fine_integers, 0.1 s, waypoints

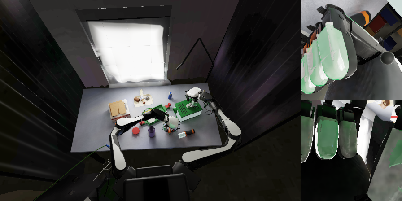R 475 -330 167, -23 65 -72, -96 -26 7, 35, tips 47 102 70, 48 42 73, 23 73 8, 36 71 -7, 49 71 -22. L 310 -156 16, -54 12 -83, -16 -99 -3, 20, tips 28 -96 75, 28 -47 77, 18 -73 13, 35 -70 1, 50 -70 -13. Camera -133 8 1280, 51 -2 -86, -9 -100 -2
47457,-33019,16713,-20379,16063,8814,3500,4737,10153,7001,4803,4163,7339,2318,7273,842,3640,7143,-718,4901,7122,-2163,30966,-15570,1581,-29262,2232,8773,2046,2827,-9610,7476,2770,-4746,7732,1769,-7308,1253,3470,-7013,128,5045,-7041,-1321

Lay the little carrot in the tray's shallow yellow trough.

47407,-33086,16705,-20420,15989,8917,4021,4742,10050,6983,4798,4295,7304,2318,7273,842,3640,7143,-718,4897,7122,-2168,32263,-14662,4421,-29715,382,8766,0,2825,-9625,7480,2770,-4741,7734,1767,-7308,1250,3470,-7013,127,5045,-7041,-1321
